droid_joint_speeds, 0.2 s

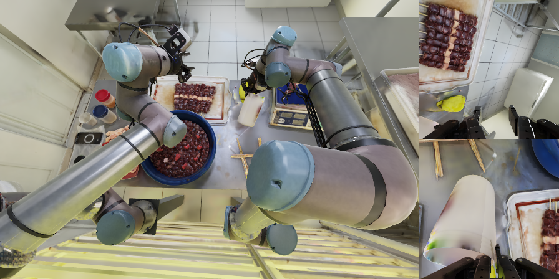R joints 81 -67 88 -106 -80 1, 630 -222 152, -4 18 -98, 16 97 17, 8. L joints 54 -89 107 -158 -82 50, 622 56 368, 69 -34 -64, 73 26 64, 44. Camera 166 -49 812, 30 3 -95, 4 -100 -2

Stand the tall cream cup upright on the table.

[0.15, -0.27, 0.50, -0.85, -0.27, 0.35, 1.00, 0.00, 0.00, 0.00, 0.00, 0.00, 0.00, 0.50]
